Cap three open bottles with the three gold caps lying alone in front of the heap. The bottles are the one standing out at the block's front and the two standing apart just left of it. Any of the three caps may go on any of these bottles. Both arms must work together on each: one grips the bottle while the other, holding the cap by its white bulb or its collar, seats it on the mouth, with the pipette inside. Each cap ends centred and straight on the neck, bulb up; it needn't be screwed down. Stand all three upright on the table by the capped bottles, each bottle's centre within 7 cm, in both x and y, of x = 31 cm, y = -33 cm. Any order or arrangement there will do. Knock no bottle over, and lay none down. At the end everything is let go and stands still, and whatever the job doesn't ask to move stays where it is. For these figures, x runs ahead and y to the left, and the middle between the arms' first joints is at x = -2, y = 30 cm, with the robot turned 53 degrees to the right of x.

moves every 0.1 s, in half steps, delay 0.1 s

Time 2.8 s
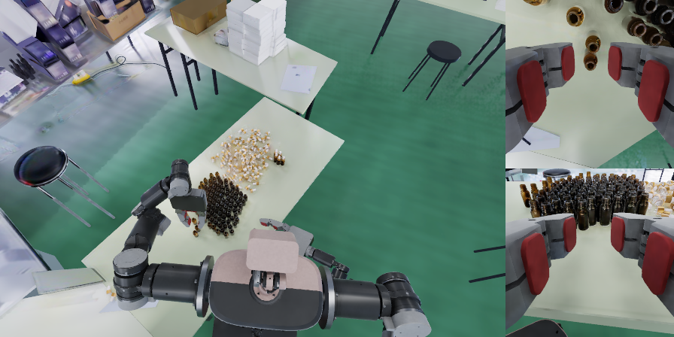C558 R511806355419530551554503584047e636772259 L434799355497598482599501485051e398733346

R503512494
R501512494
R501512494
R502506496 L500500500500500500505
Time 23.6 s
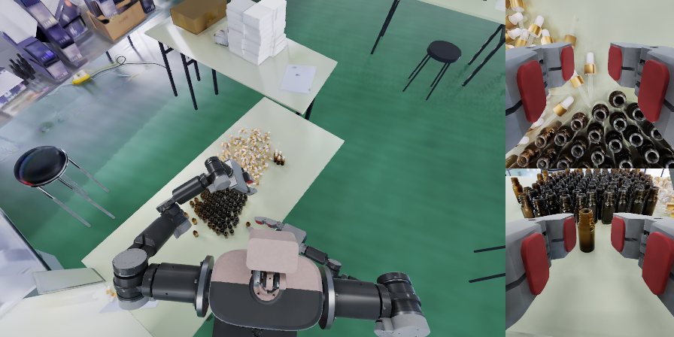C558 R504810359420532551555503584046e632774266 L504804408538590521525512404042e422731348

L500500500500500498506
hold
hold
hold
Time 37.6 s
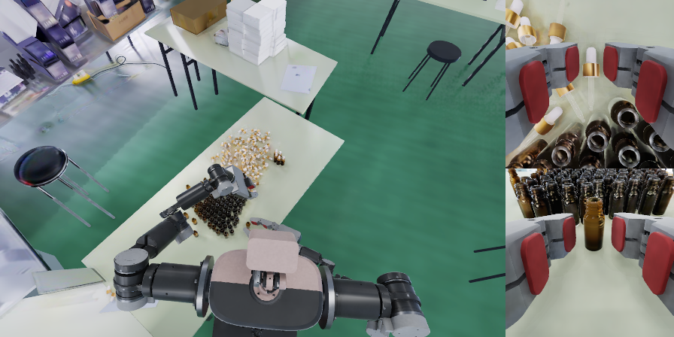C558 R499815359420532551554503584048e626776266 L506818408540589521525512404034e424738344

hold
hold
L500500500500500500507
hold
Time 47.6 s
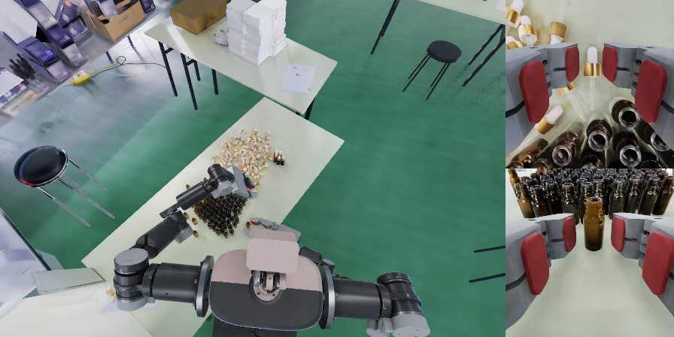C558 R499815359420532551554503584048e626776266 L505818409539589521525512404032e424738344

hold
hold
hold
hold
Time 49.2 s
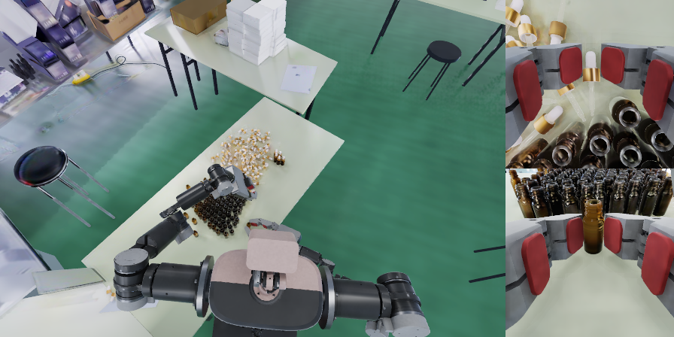C558 R499815359420531551554503584023e626776266 L505818409539589521525512404017e424738344

hold
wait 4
R506488503 L500484498
R511472507 L500466498
R526454520501502510500 L516440480501502494500
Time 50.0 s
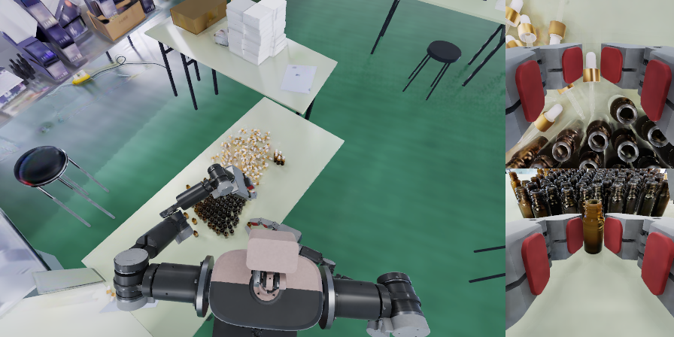C558 R500812360420531551554503584023e628775266 L505815408539590521524512404016e422739344

R543442530500502520500 L531420463501504486500
R558444541498504528500 L542412452503510462500
R560444541497504532500 L543414444505514443500
R562448543497504532500 L545410440506516435500
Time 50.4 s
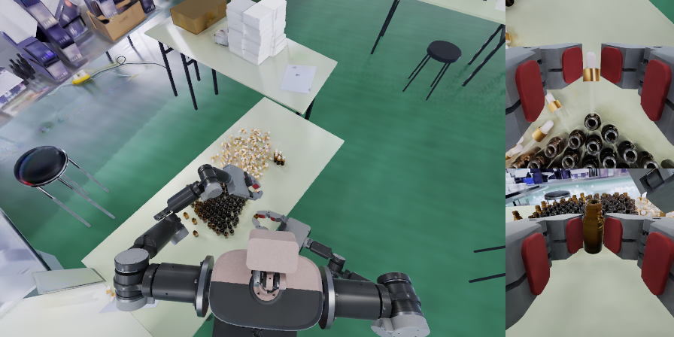C558 R510799367416515552554516583023e634773267 L514796398563575519520508402016e413746339

R558450539499502532500 L542418434504516431500
R541462531500502524500 L541418436504514433500
R528482522497504514500 L543420436502514434500
R515492509499502506500 L539424446503512440500
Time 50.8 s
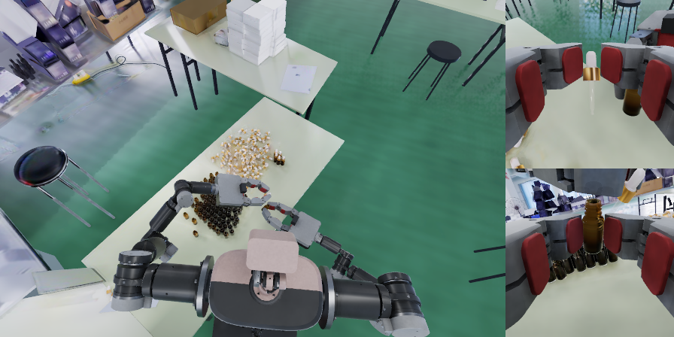C558 R520791374416500554552526581023e636772268 L525776383594532511509506401016e402762324

L538430448501510446500
L529446461500508456500
L519464470501506466500
L505490488500502482500
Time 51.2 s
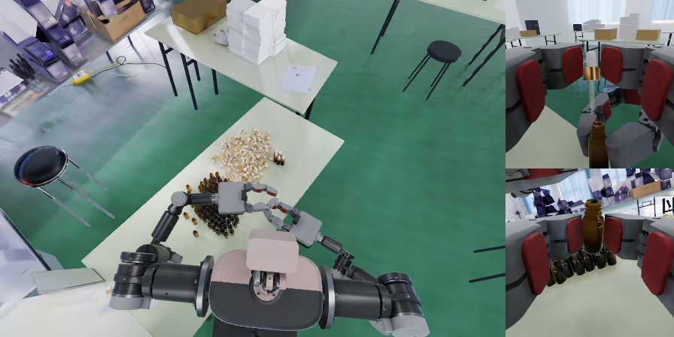C558 R521790374416499554552526581023e636772268 L532764374600498505505507400016e405768315

L496512496
L496510500
hold
hold
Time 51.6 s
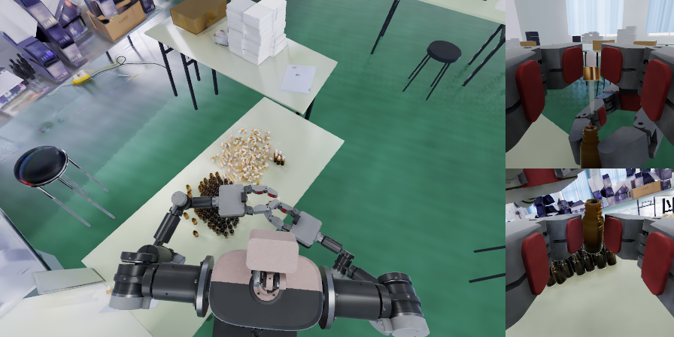C558 R521790374416499554552526581023e636772268 L531765374600496505505505400016e407769314

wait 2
L496500500
L492502503
L492504503
L494506503
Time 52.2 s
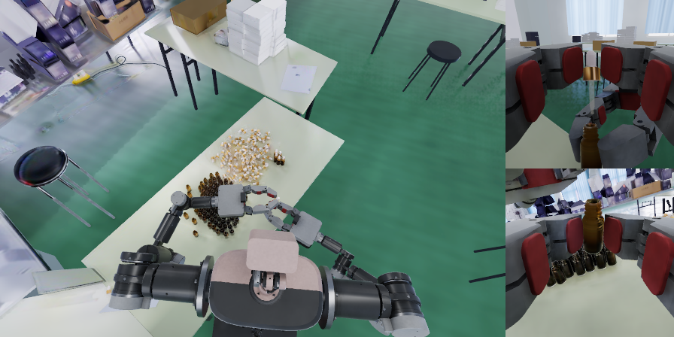C558 R521790374416499554552526581023e636772268 L530766374600496504505505400016e406769314

L496504500
L500500500
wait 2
L498502502
L498504502
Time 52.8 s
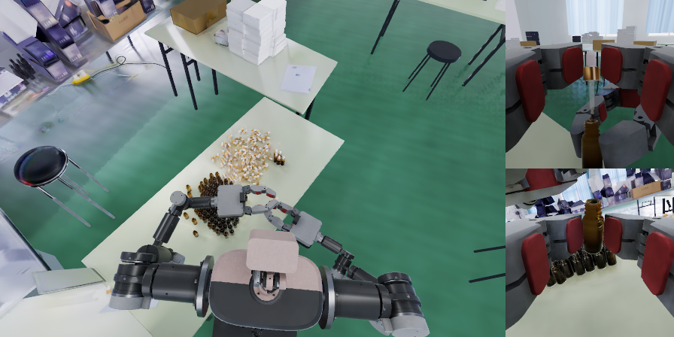C558 R521790374416499554552526581023e636772268 L530766374600496505505505400016e406769314

L498506500
L496508500
L494512501
L494514501
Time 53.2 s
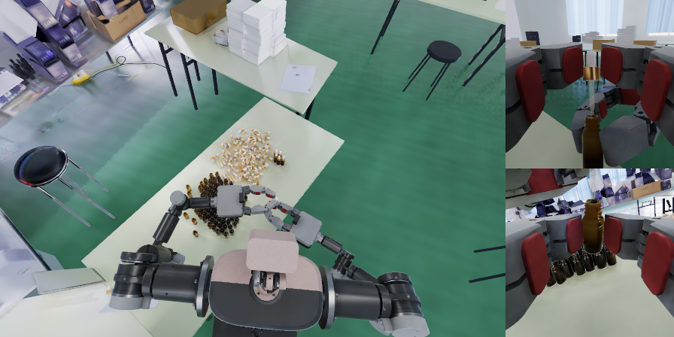C558 R521790374416499554552526581023e636772268 L529768374600496505505505400016e406769314

L492520501
L490526501
L490526501
L490524501
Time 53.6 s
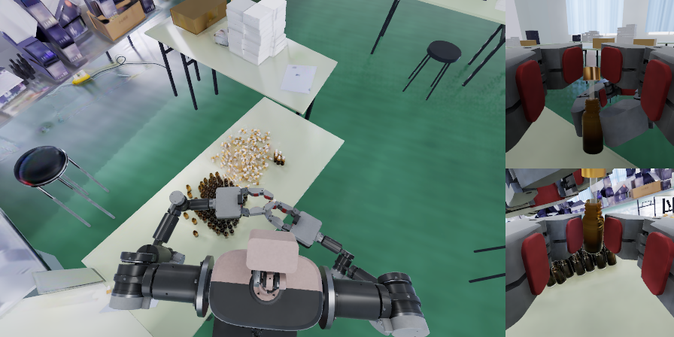C558 R521790374416499554552526581023e636772268 L527774374600496505505505400016e406769314

L490522501
L492520501
L494516499
L494512499
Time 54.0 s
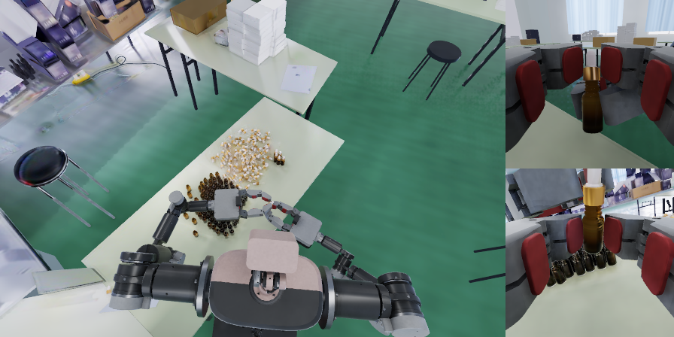C558 R521790374416499554552526581023e636772268 L525778374600496505505505400016e406768314

L494510501
L496510500
L498506500
hold
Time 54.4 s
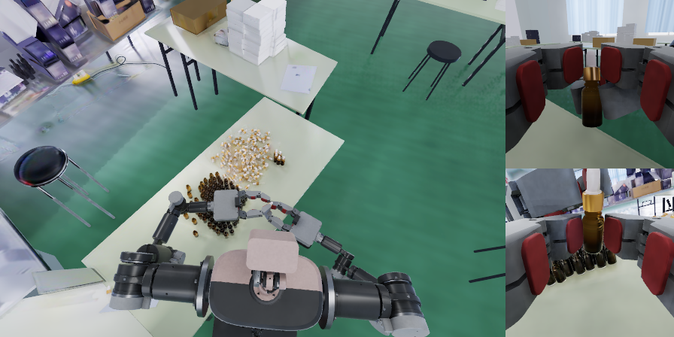C558 R521791374416499554552526581023e636772268 L524779374600496505505505400016e406768314

hold
hold
L500498502500500500534
L500496500500500500534
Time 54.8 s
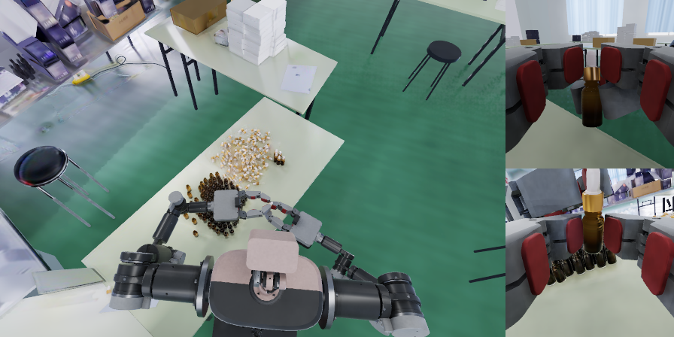C558 R521791374416499554552526581023e636772268 L524779374600495505505505400039e406768314

L500498500500500500510
hold
L492488501
L484476499
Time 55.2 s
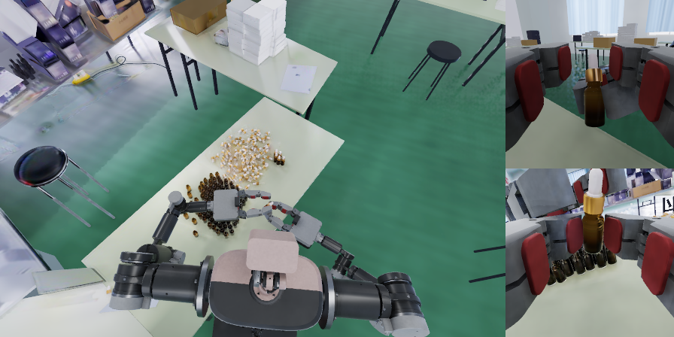C558 R521791374416499554552526581023e636772268 L523778374600496505505506400048e405768314

L480464498502502502500
L477460494502504504500
R508504517500502498500 L453480486510514517506
R513508533499506494500 L428506480517524529500
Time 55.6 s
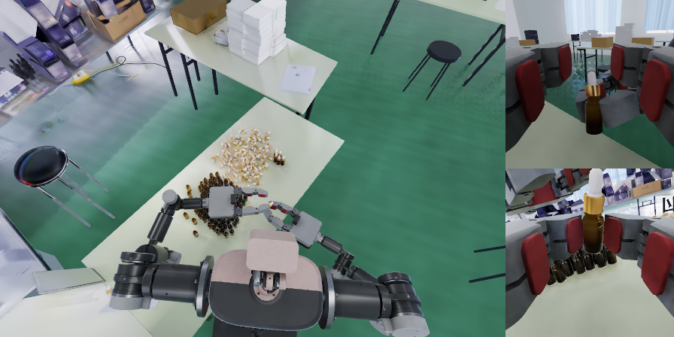C558 R521791375416499554552526581023e636772269 L517772371600502499498508400051e399765317

R528516562499510490500 L408518478523530536500
R540524589497514486500 L395524475526532540500
R546526606496518482500 L391526475526534542500
R548530612498520482500 L391524473526534542500
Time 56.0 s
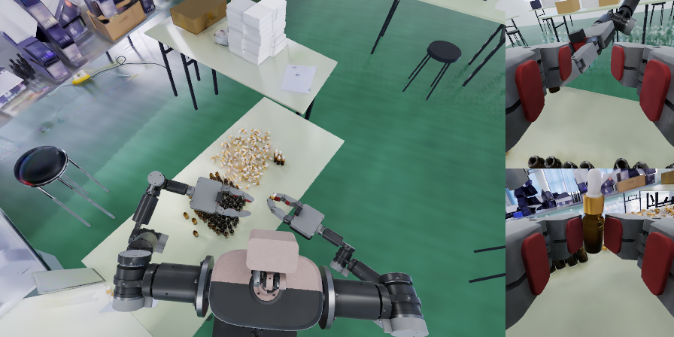C558 R529796393423509563563522575024e635771276 L494778365592532478470522407049e389750330

R550528614498520482500 L393524473526534542500
R550528614496518482500 L393524473528534544505
R550526616498518482500 L393524471528534544500
R551528618498520480500 L395524471526534542500
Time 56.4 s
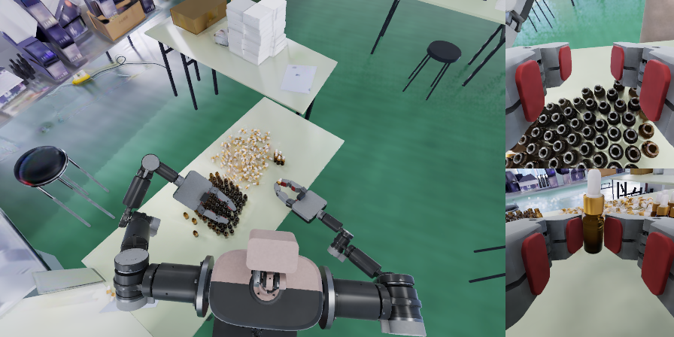C558 R540803418435521573576514564024e630770288 L471784359568565466439524424047e384734340

R548528616496520482500 L395526473526534542500
R548528614496520482500 L395524473526536542506
R534526593499514486500 L397526471524534542500
R520526572499510490500 L397526471526532540500e500492504
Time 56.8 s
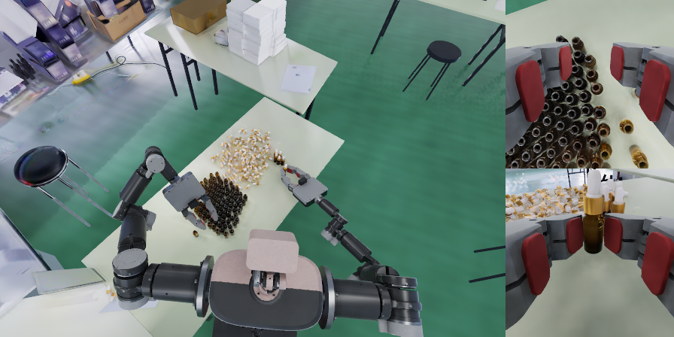C558 R550810441449530580585505553024e620767300 L447790352534588467415513448045e383727343

R506518546499506494500 L418530477521526532500e500506498
R496516518 L440532481514520525505
R493508507 L467534487507512513500
R500512500 L494534497
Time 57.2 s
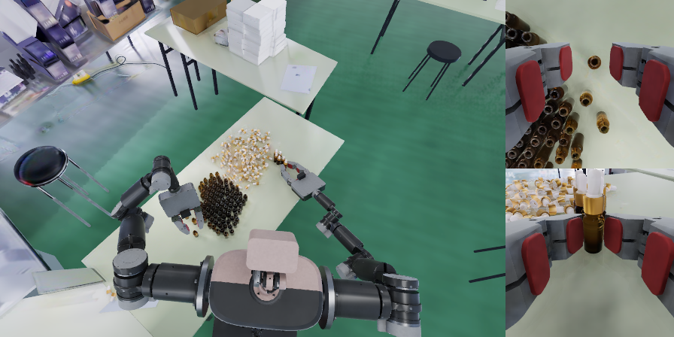C558 R551814447452532581586503550024e613764306 L433797348511596475407501463045e383727342

R500506500 L498518498500500500505
L498504498
hold
hold
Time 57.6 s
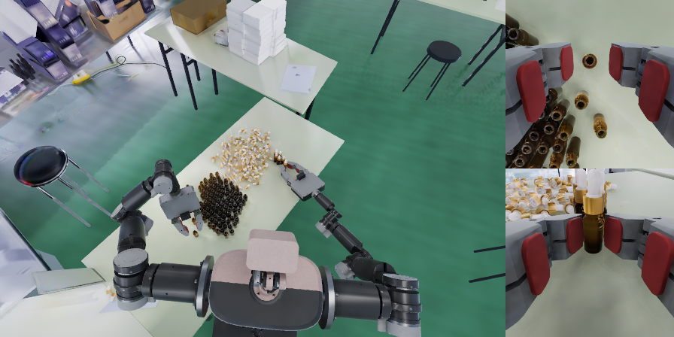C558 R551815447452532582586503550024e612763306 L433799348511596475407501463044e382729342

L500500500500500502506
hold
hold
hold
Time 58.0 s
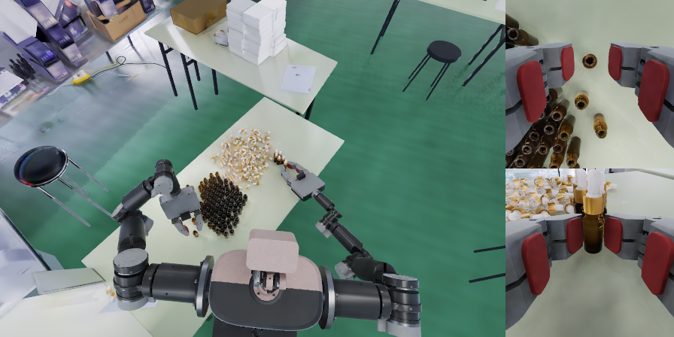C558 R551815447452532582586503550024e612763306 L433799348511596475407501464047e382729342

hold
hold
hold
L500500500500500500505
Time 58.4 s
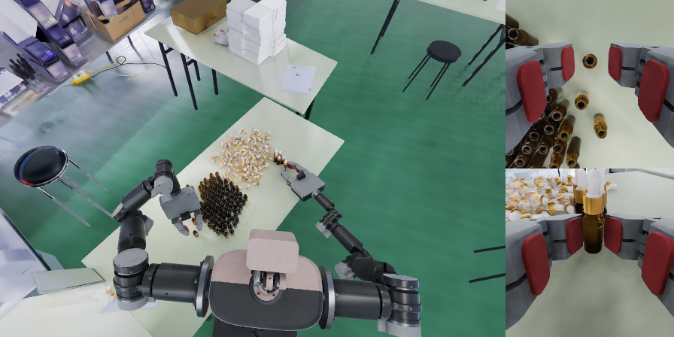C558 R551815447452532582586503550024e612763306 L433799348511596475407501463050e382729342

hold
hold
hold
L500500500500500500506
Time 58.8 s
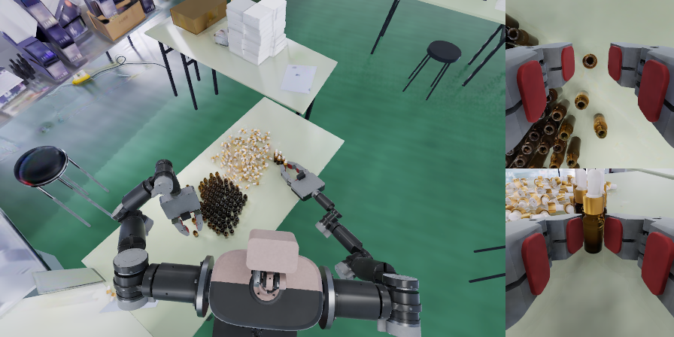C558 R551815447452532582586503550024e612763306 L433799348511596475407501463051e382729342

hold
hold
hold
hold
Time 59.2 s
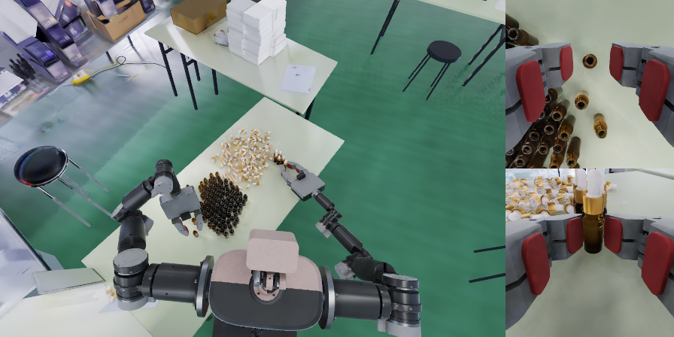C558 R551815447452532582586503550023e612763306 L433799348511596475407501463051e382729342

hold
hold
L500500500500500500505
hold
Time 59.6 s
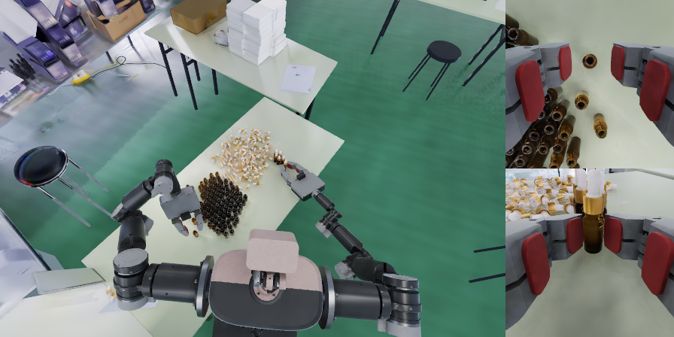C558 R551815447452532582586503550023e612763306 L433799348511596475407501463050e382729342

hold
hold
L500500500500500500506
hold
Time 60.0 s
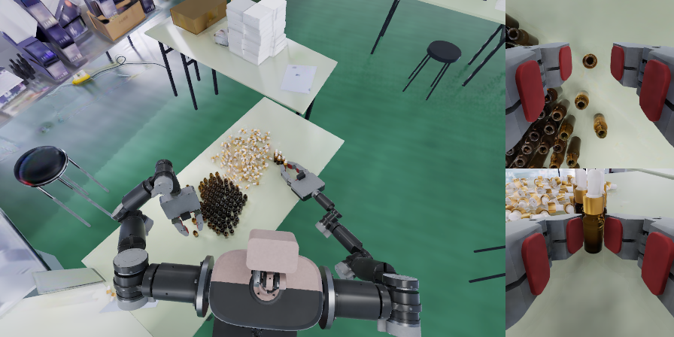C558 R551815447452532582586503550023e612763306 L433799348511596475407501463049e382729342

hold
L500500500500500500505
hold
hold
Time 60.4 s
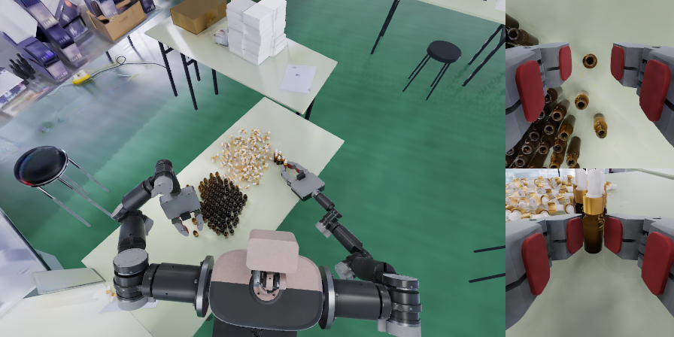C558 R551815447452532582586503550023e612763306 L433799348511596475407501463047e382729342

hold
L500500500500500500506
hold
hold
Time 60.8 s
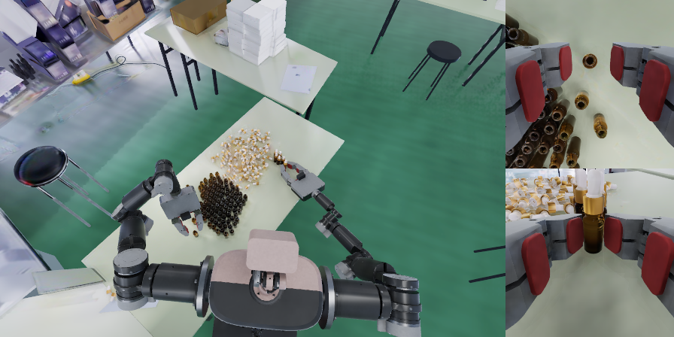C558 R551815447452532582586503550023e612763306 L433799348511596475407501463045e382729342

hold
hold
hold
hold
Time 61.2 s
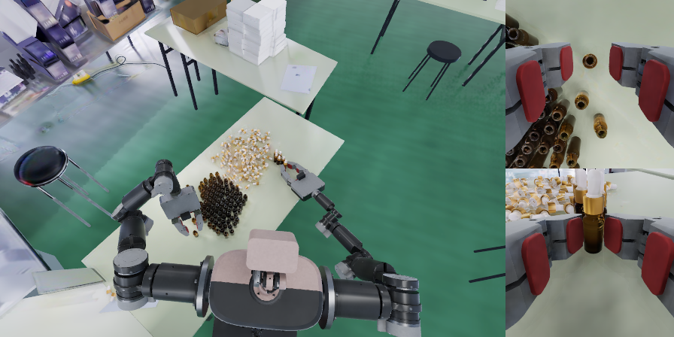C558 R551815447452532582586503550023e612763306 L433799348511596475407501463044e382729342

L500500500500500500506
hold
hold
hold
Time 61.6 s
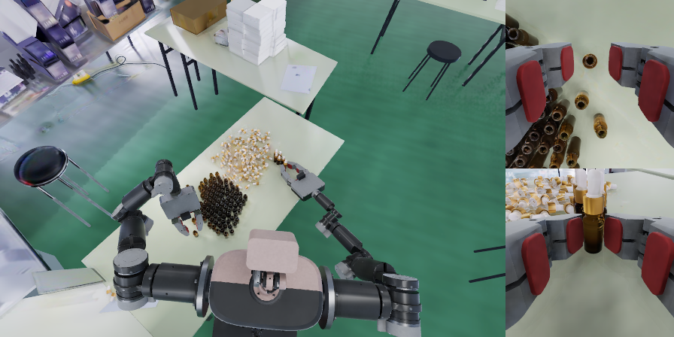C558 R551815447452532582586503550023e612763306 L433799348511596475407501463045e382729342

L500500500500500500505
hold
hold
L500500500500500500505
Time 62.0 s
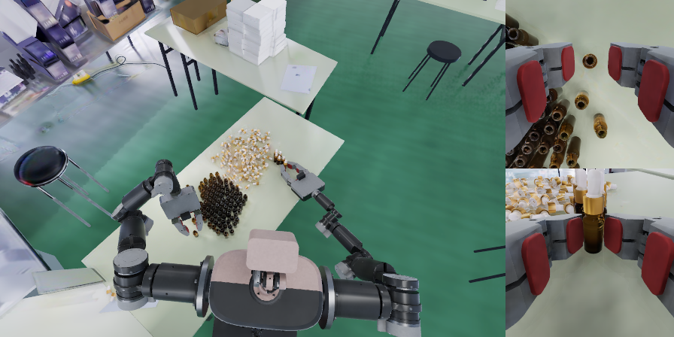C558 R551815447452532582586503550023e612763306 L433799348511596475407501463049e382729342

hold
hold
hold
L500500500500500500506
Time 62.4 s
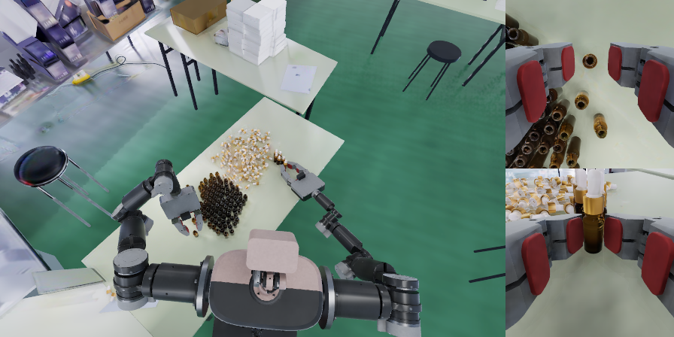C558 R551815447452532582586503550023e612763306 L433799348511596475407501463051e382729342

hold
hold
hold
hold
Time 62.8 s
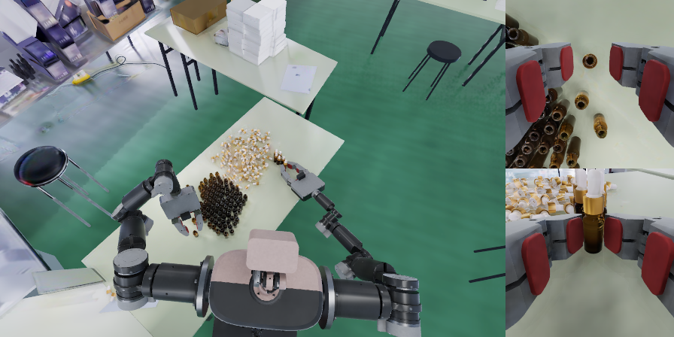C558 R551815447452532582586503550023e612763306 L433799348511596475407501463051e382729342

hold
hold
L500500500500500500505
hold
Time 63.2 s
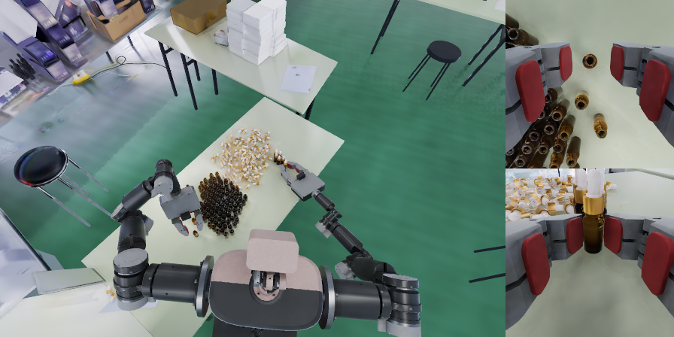C558 R551815447452532582586503550023e612763306 L433799348511596475407501463050e382729342

hold
hold
L500500500500500500506
hold
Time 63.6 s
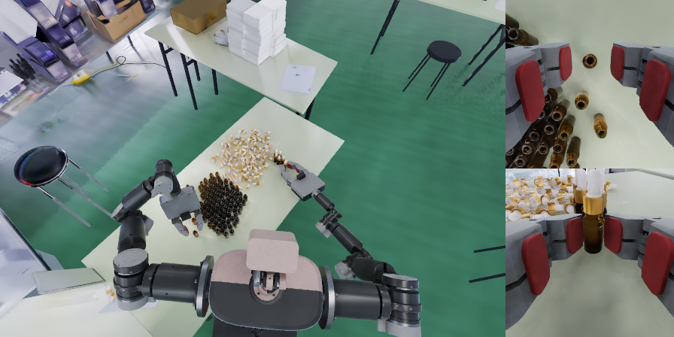C558 R551815447452532582586503550023e612763306 L433799348511596475407501463050e382729342

hold
hold
L500500502500500500505
hold
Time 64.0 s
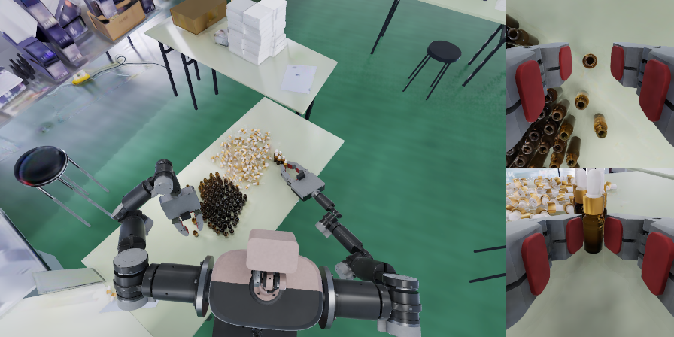C558 R551815447452532582586503550023e612763306 L433799348511596475407501463048e382729342

hold
L500500500500500500505
hold
hold
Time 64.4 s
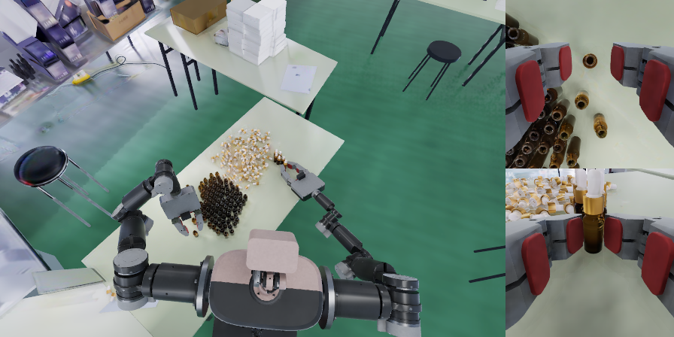C558 R551815447452532582586503550023e612763306 L433799348511596475407501463046e382729342

hold
L500500500500500500506
R500500500500500500526 L500510500498498500485
R500500500500500500526 L502522500498498500483
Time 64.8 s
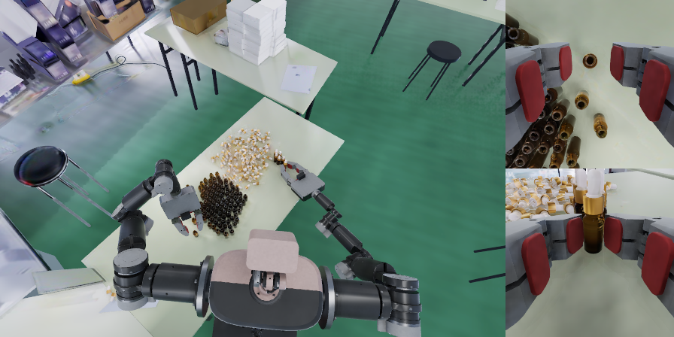C558 R551815447452532582586503550042e612763306 L433800349511596475407500463028e382730341

R500500500500500500507 L502534498500500500506
L500542498500500500505
R505498493 L500536498
R511496485 L500528498
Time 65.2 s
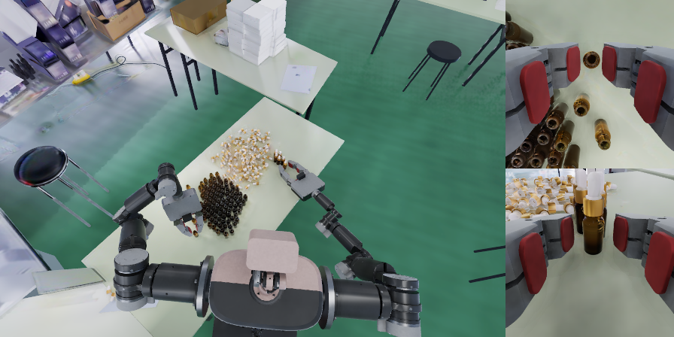C558 R551814447451531582586503550050e614764305 L433807348511596475407501463025e382733340

R517482470 L498514498500500500507
R524478458
R523476466
R518482474
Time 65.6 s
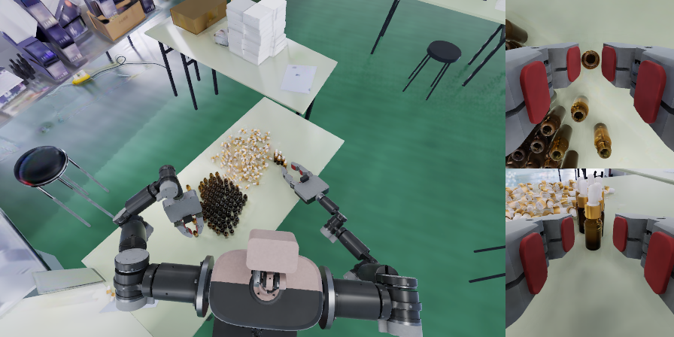C558 R555810440451531582586503550049e621767299 L433809348511596474407500462025e382735339

R507492487 L500500500500500500507
R500496498
hold
hold
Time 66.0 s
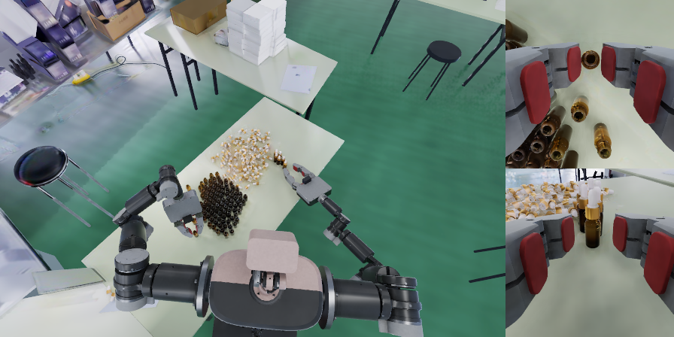C558 R556809439451531582586503550049e625768297 L433809348511596474407500462025e382735339

L500500500500500500507
hold
hold
hold
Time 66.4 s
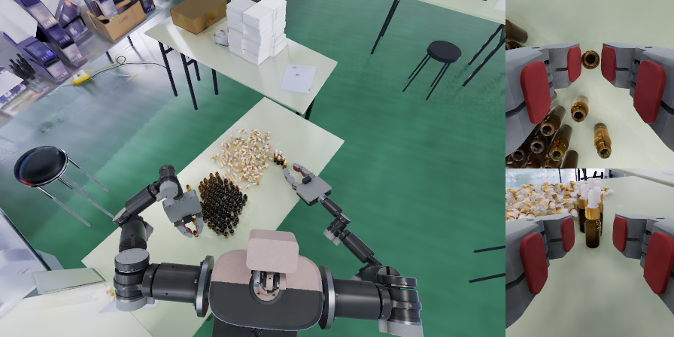C558 R556809438451531582586503550048e625768297 L433809348511596474407500462024e382735339

L500502500500500500508
hold
hold
hold
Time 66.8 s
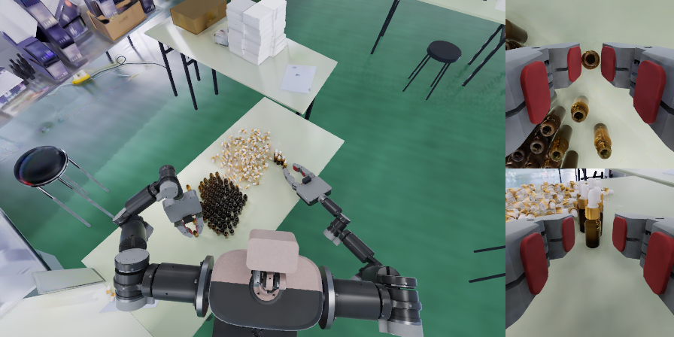C558 R556809438451531582586503550048e625768297 L433809348511596474407500462027e382735339

L500500500500500500506
hold
hold
L500500500500500500505
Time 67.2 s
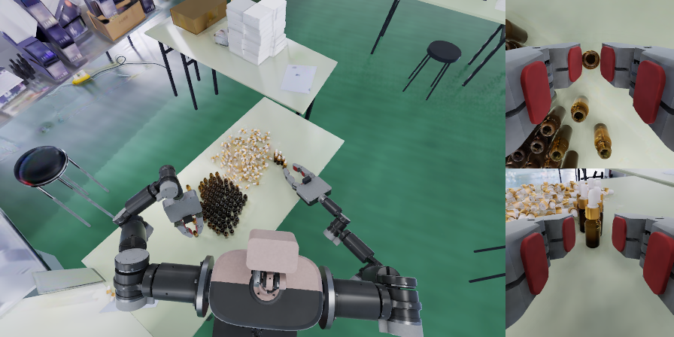C558 R556809438451531582586503550048e625768297 L433809348511596474407500462027e382735339

L500500500500500500506
hold
hold
L500500500500500500505
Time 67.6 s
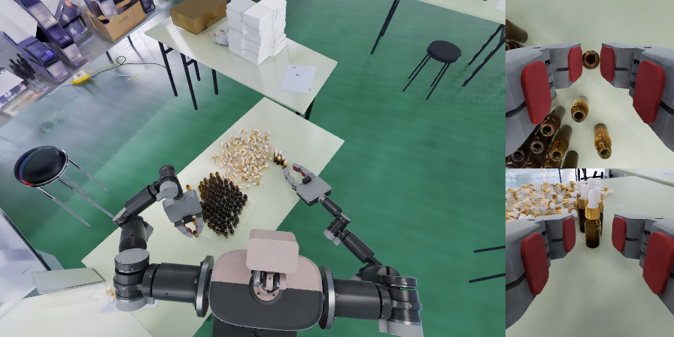C558 R556809438451531582586503550049e625768297 L433809348511596474407500462028e382735339

L500500500500500500506
hold
hold
L500500500500500500506
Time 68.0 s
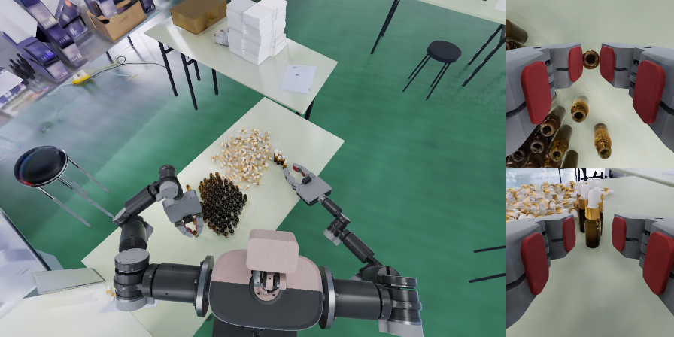C558 R556809438451531582586503550049e625768297 L433809348511596474407500462029e382735339

L500500500500500500506
hold
hold
L500500500500500500490
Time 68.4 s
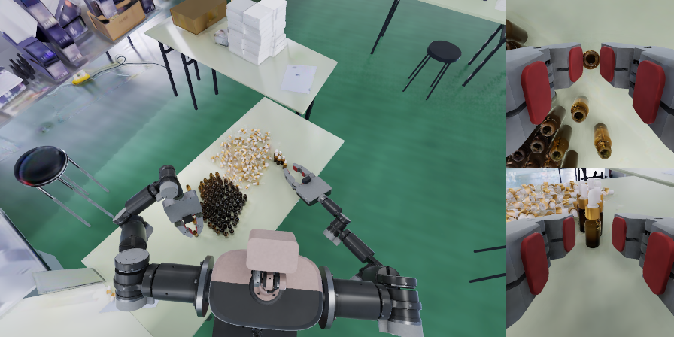C558 R556809438451531582586503550049e625768297 L433809348511596474407500462032e382735339

L500502500500500500490
hold
L500500500500500500507
hold
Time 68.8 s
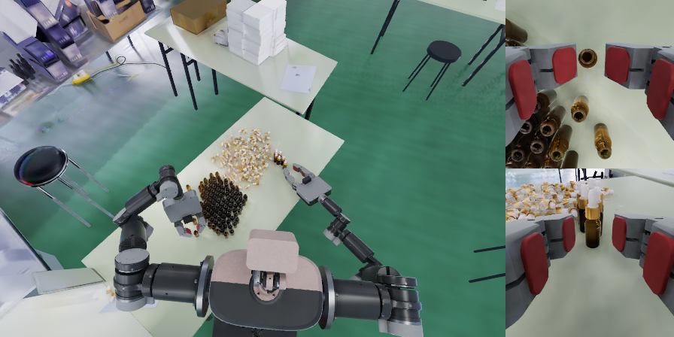C558 R556809438451531582586503550049e625768297 L433810348511596475407501462018e382735339

hold
L500500500500500500505
hold
hold
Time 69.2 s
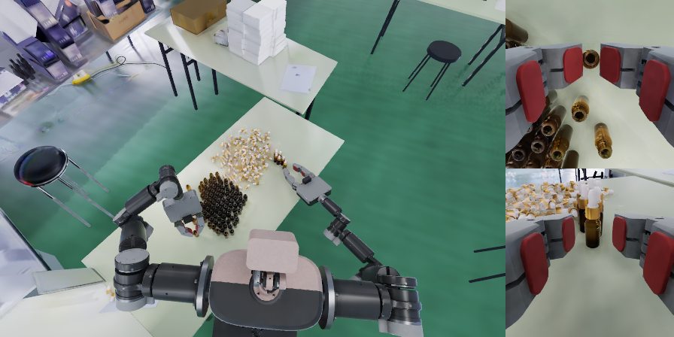C558 R556809438451531582586503550049e625768297 L433809348511596475407501462017e382735339

hold
hold
hold
R493500485500498500500 L500484500
